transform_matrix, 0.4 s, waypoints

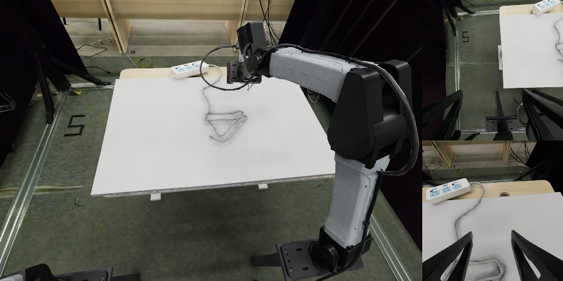R 565 -190 123, 70 -4 -71, -5 -100 1, 66. L 282 353 303, 48 0 -88, -3 -100 -2, 98. Camera 19 10 551, 54 -12 -83, -12 -99 7
right matrix: 0.714 -0.048 0.699 0.565 -0.026 -0.999 -0.042 -0.190 0.700 0.012 -0.714 0.123; gripper: 0.066
left matrix: 0.877 -0.027 0.479 0.282 -0.032 -0.999 0.002 0.353 0.479 -0.017 -0.878 0.303; gripper: 0.098

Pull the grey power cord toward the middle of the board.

right matrix: 0.652 -0.084 0.754 0.619 -0.049 -0.996 -0.069 -0.162 0.757 0.008 -0.653 0.100; gripper: 0.060
